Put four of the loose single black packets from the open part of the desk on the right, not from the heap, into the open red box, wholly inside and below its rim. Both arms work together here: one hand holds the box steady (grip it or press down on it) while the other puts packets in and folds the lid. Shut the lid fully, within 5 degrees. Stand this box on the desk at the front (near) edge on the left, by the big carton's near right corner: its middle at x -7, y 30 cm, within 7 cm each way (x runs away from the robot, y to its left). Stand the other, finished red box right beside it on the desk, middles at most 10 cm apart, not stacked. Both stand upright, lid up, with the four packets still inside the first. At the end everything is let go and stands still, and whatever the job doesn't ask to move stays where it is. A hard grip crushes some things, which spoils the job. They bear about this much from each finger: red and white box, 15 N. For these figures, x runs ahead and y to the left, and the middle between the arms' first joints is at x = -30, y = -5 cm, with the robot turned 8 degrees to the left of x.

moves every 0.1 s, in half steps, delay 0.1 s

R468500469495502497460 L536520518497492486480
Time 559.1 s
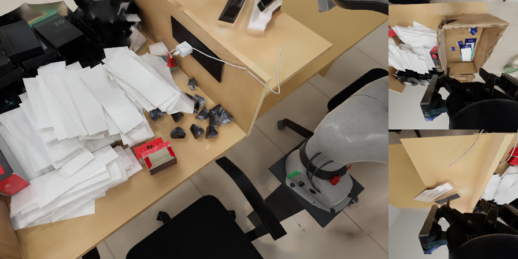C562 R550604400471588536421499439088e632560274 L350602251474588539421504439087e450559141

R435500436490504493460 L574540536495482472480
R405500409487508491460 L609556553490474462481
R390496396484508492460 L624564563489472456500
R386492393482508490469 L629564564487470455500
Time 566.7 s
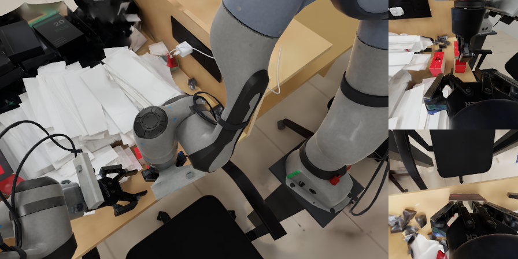C562 R481694315500600502412501452025e556545343 L464683307576550541547500412068e410545231

R510496492
R508494498
R506494502
R502496504
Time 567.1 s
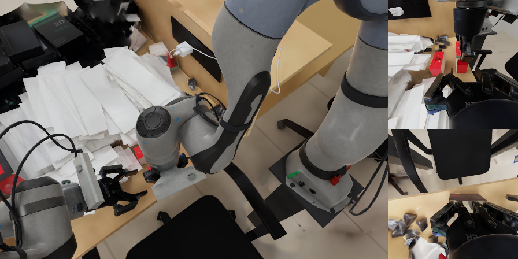C562 R482694314500600500411500454025e557545343 L464683307576550541547500412068e410545231

R499498504
hold
hold
hold
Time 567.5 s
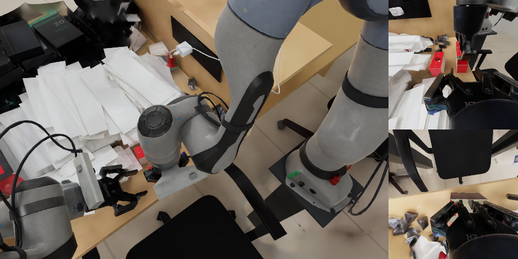C562 R482693314499600500412500453025e558544342 L464683307576550541547500412068e410545231

R499502497
R498502496
R498502496
R499502497
R499502497
hold
R500464500499496497500
R502424501498492496500
R514400515501476491540
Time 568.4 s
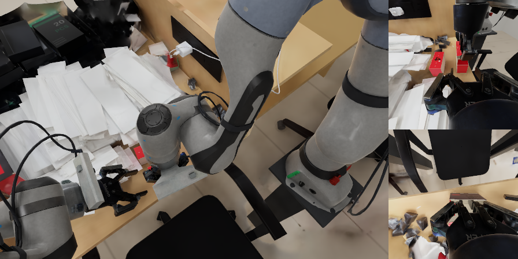C562 R482691313500600497412499452025e560543341 L464683307576550541547500412068e410545231

R532392534507462490540
R555422550510448485540
R575456561512438482527
R585482567513430477514
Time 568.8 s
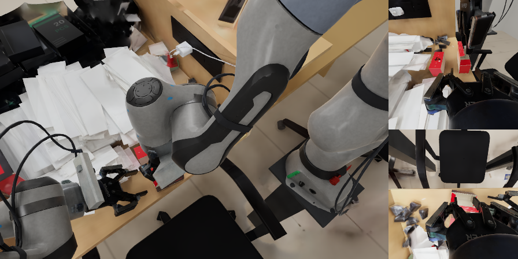C562 R485677313506599490423499436057e570537331 L464683307576550541547500412068e410545231

R580490564510428478500
R563488560506430477500
R551488557499430477500
R536488561497430476500
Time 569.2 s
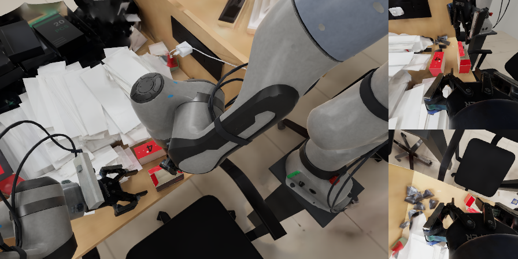C562 R497677322519598498452508412065e575535317 L464683307576550541547500412068e410545231

R522490571497428476500
R501492576495428475500
R483494578489428473500
R468500582485430473500
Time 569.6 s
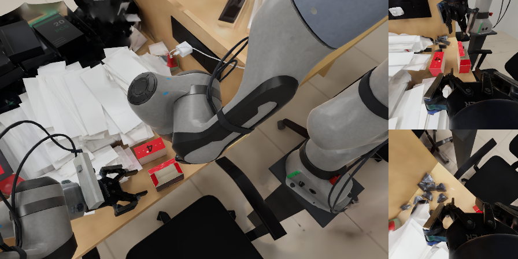C562 R503676333530595510490513401065e574536323 L464683307576550541547500412068e410545231

R461506585483432472500
R461512575484440474500
R465514566489446478500
R471514550494456481500
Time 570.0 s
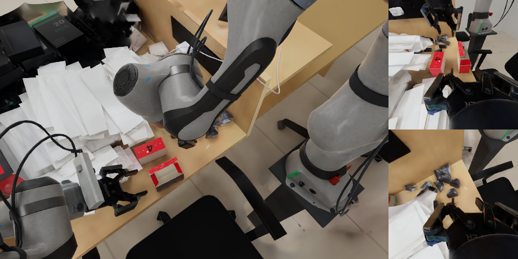C562 R501677345538591514525505403065e568540342 L464683307576550541547500412068e410545231

R476512542499462484500
R485520540502474489500
R488532543505482493500
R495538540506490495500
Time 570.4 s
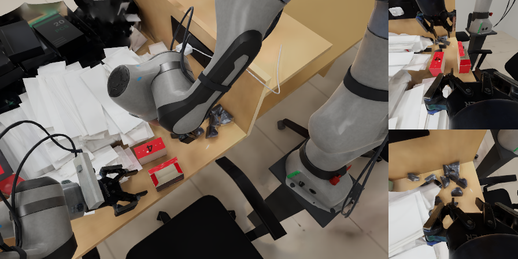C562 R499679350541589517542498409065e564544350 L464683307576550541547500412068e410545231

R497544532505494496500
R491534523506496499500
R486524517
R484512516506498502500
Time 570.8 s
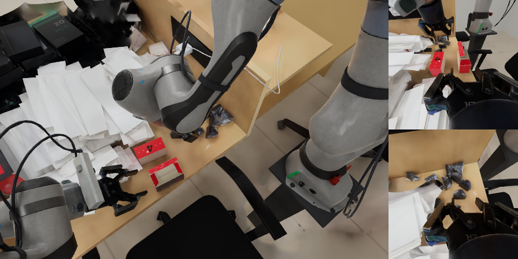C562 R501684352543588518544497411065e562546353 L464683307576550541547500412068e410545231

R482506516508498503500
R482504516508498503500
R484506513506500502500
R490506508
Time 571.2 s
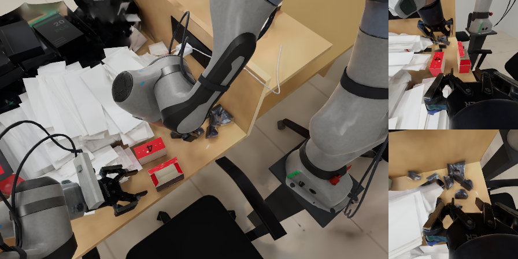C562 R500685354542588520546499411065e561547354 L464683307576550541547500412068e410545231

R495504504
hold
hold
R504498501
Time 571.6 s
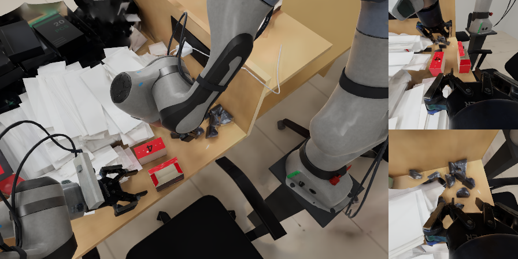C562 R499686354541589521545500411065e560548355 L464683307576550541547499412068e410545231

R504496501
R504496501
R503496499
hold
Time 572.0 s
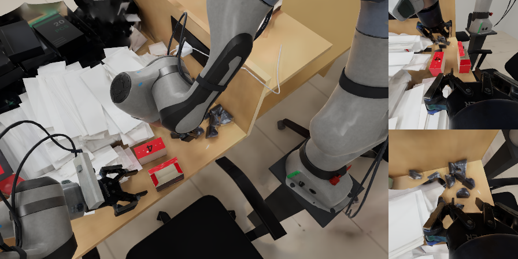C562 R499686354542588521545499411065e560548355 L464683307576550541547499412068e410545231

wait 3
R509514504 L509512497500498500500
R518530510 L519522494
R521538512 L528532495502498501500
R524544507 L532542495
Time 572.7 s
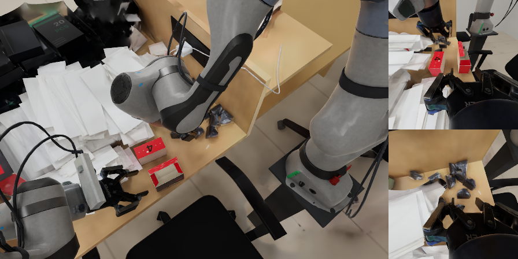C562 R500686356542588522545500411065e560548355 L465683307576550542549499413068e411545231

R521546502 L534546504
R517544500 L534548511
R516542499 L533544523
R516540499 L532542531
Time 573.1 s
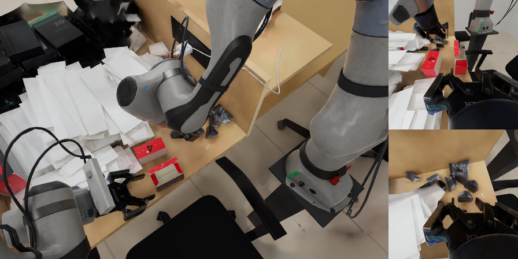C562 R502691357543587522545500411065e559550358 L470686305575551542550499413068e412546233

R514532497 L523536530
R511524495 L515532525
R506518495 L508528520
R505514496 L505524518
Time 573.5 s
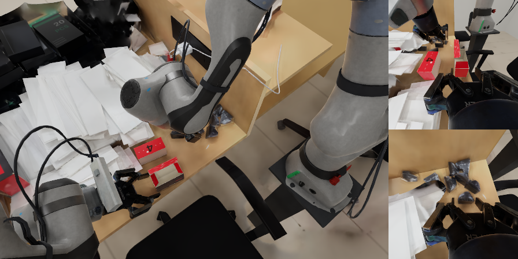C562 R503694358543587522545500411065e558551359 L473689307575551542549498413068e412549236

R505514496 L503522517
R507512497 L503520517
R507508497 L503520514
R503502499 L503516509
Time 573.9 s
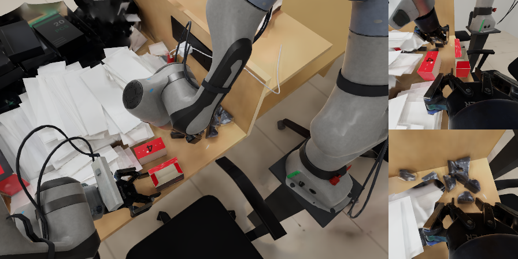C562 R504695357542588521545499411065e558551359 L473690308575550542549500413068e412550238

L501510506
L498504503
hold
L496494499
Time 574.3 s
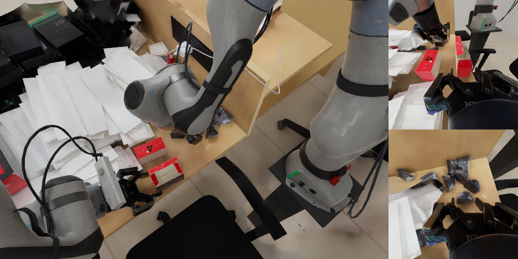C562 R504696357542588521545499411065e558551359 L474692309576550542549500413068e412552240

L497494498
L497494498
L497494498
L497494498
L498494496
L499494497
L499494497
L499494497
L501496496
L500498493
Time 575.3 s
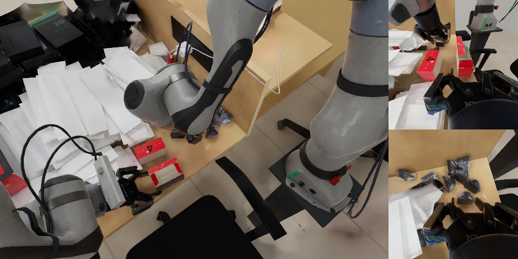C562 R504696357542588521545500411065e558551359 L473692310575550542549500413068e412552240

L500498493
L500500493
L501498496
hold
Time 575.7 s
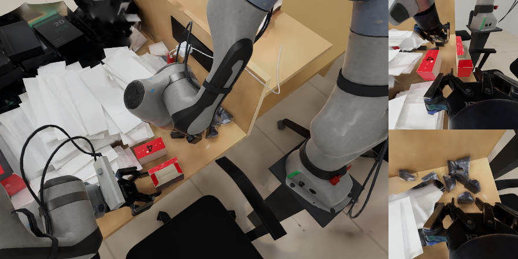C562 R504695357542588521545500411065e558551359 L473692309575551542549500413068e412551240

hold
hold
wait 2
R501500498500500500460 L501496498
R501500498500500500460 L499494494
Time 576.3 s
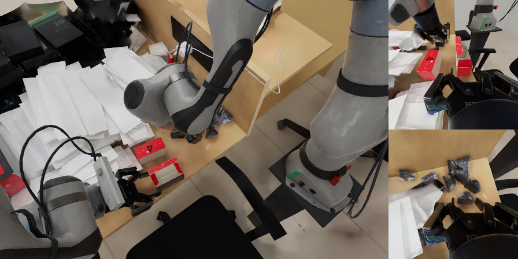C562 R504695357542588521545500411065e558551359 L473691309575551542549500413068e412551239

R501500498500500500460 L499494494
R501500498500500500460 L499494494
R501500498500502500460 L499496497
R501500498500502500460 L501496498
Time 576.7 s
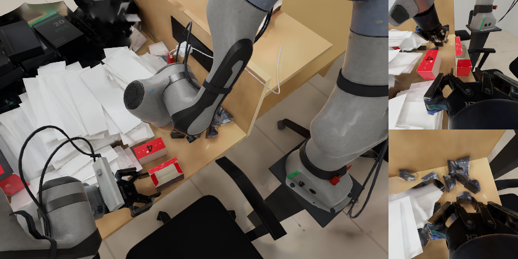C562 R504695357542588521545500411041e558551359 L473691308575551542549501413068e412551239

R493456488504514508460
R485410480508526513490
R486402464516542523490 L502498501499498497475
R494408462523550530490 L500498500499498497475
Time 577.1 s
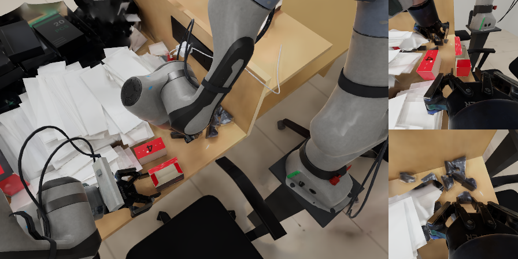C562 R501690354540590519538502408041e560548355 L473691308575551542549500413067e412550239

R512436455526558532490 L500500500499498497476
R523458448526562532490 L500504500500500500493
R527470446528564534490 L499504502
R523474445528564534490 L499504502
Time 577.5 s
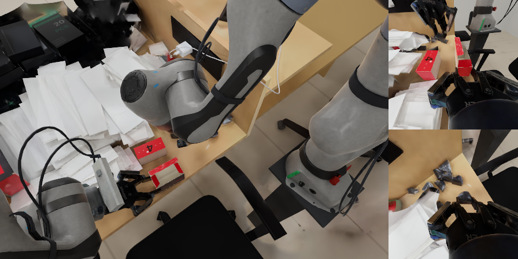C562 R500680345531593518508517402041e568539338 L473691308576550542549500413043e412550239

R518474445527564535490 L499504502
R516472445528564536490 L499504502
R510470446530564537490 L499504502
R507470447531562536490 L499504502
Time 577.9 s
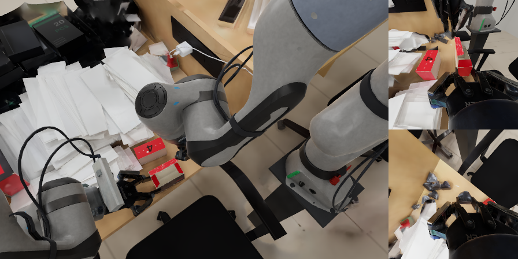C562 R502678335522596520472526408041e576535318 L473691308576550542549500413043e412550239

R499474448531562536490 L499504502
R492478451530562537490 L499504502
R468486444527562538490 L499504502
R446494437524562536490 L499504502
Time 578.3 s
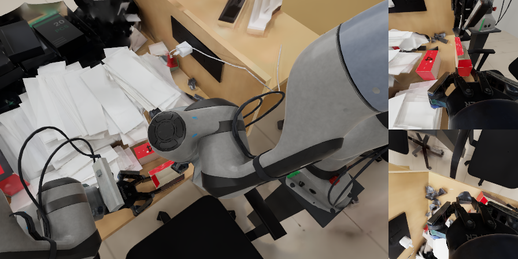C562 R502675325513595530440531427041e584536300 L473691308576550542549500413043e412550239

R430502440519554532490 L499504502
R415504447514546526490 L499504502
R416502467508536520490 L499504502
R423498481505530518490 L499504502
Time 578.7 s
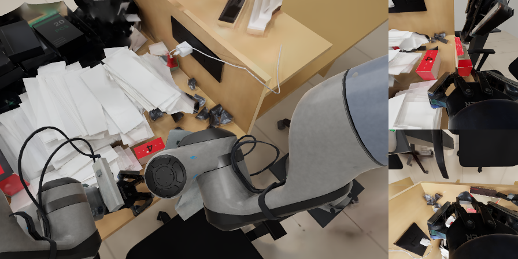C562 R495677316507592538418527449041e582540291 L473691308576550542549500413043e412550239

R431496506502520511490 L499504502
R432494521502512508490 L499504502
R436494529501506506490 L499504502
R441494530 L499504502
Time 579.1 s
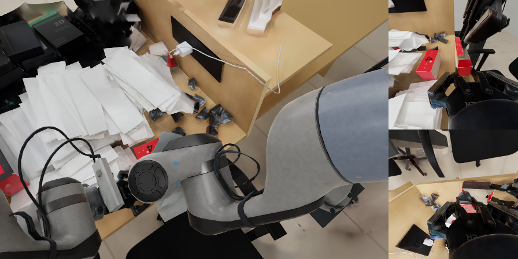C562 R488678318507591540412525459041e576543287 L473691308575550542549500413043e412550239

R450492517 L499504502
R459490503 L499504502
R473488479 L499504502
R484488463
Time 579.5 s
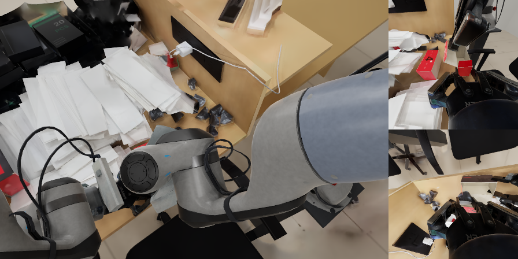C562 R485678322507591541412525460041e573544286 L473691308575550542549500413043e412550239

R490488454
R495488451
R495488465
R493488478
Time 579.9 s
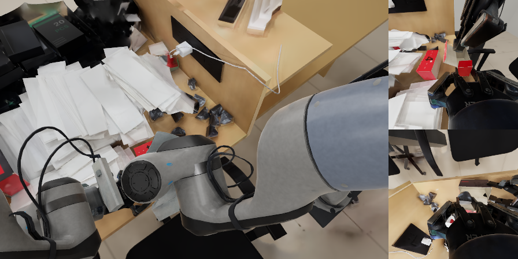C562 R486678317506591541413524458041e574544285 L473691308575550542549500413043e412550239

R491488489
R490488493
R490490493
R491490492
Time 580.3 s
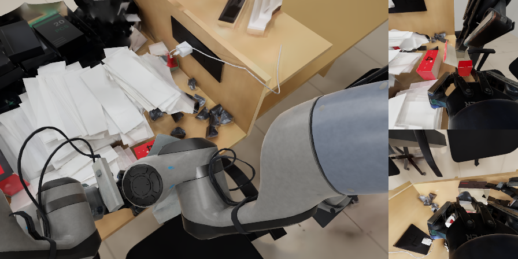C562 R486678316506591540412524459041e575544285 L473691308575550542549500413043e412551239

R491492492
R492492494
R492494497
R494496501
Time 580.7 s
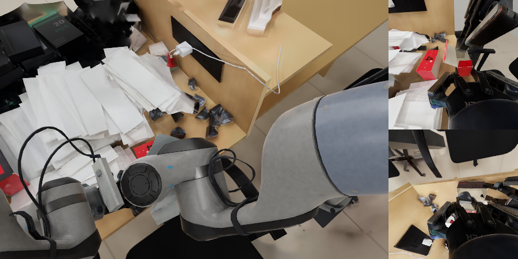C562 R485677315505592539412523459041e576544284 L473691308575550542549500413043e412551239

hold
hold
hold
hold
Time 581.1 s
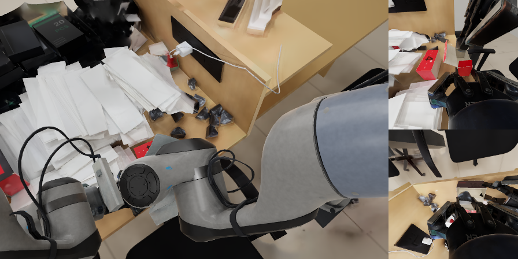C562 R485677315505592540412523459041e576545284 L473691308575550542549500413043e412551239

hold
hold
R501510498
R503516499
R504524498
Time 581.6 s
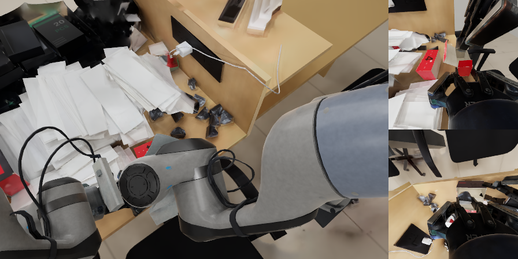C562 R485677315505592540412523459041e575545284 L473691308575550542549500413043e412551239

R503530499
R503534499
R500534500
R498534499
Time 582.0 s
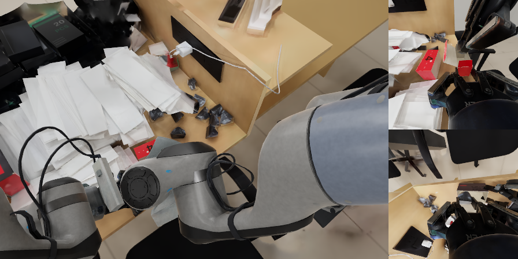C562 R486680315507592540412524460041e574546282 L473691308575550542549500413043e412551239

R498534499
R497526501
R497518501
R496512499
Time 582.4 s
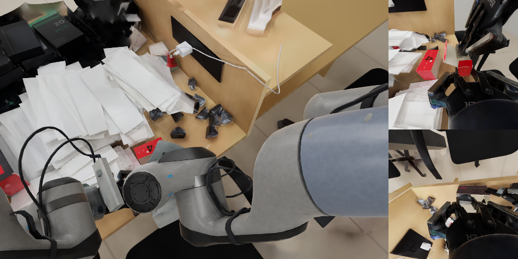C562 R486683315507591541412525460041e573548280 L473691308575550542549500413043e412551239

R497510498
R495510497
R495510497
R498508499
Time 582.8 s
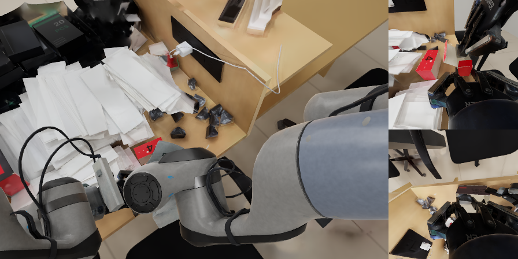C562 R486684315506591541412524459041e572548279 L473691308575550542549500413043e412551239

R503506499
R503504499
hold
hold
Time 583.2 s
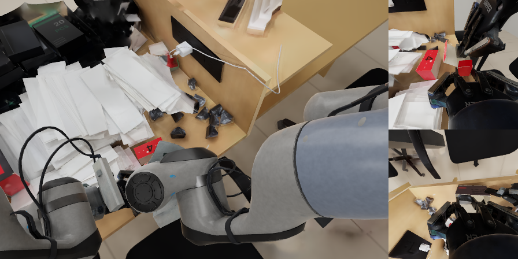C562 R486685315505591540412523459041e572548280 L473691308575550542549500413043e412551239

hold
hold
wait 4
R501498498498500499514
R501498498498500499510
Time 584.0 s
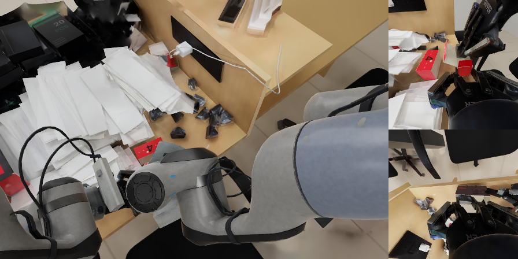C562 R486685315505591540412523459041e572548279 L473691308575550542549500413043e412551239

R501498498498500499510
R501498498498500499506
hold
hold
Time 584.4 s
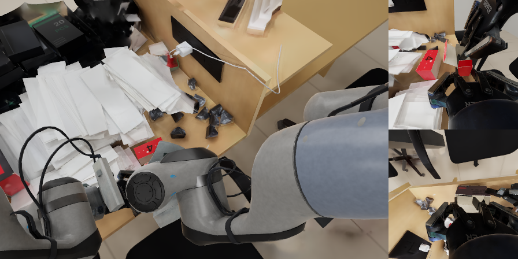C562 R486685315505591540412523459050e572548280 L473691308575550542549500413043e412551239

hold
hold
hold
hold
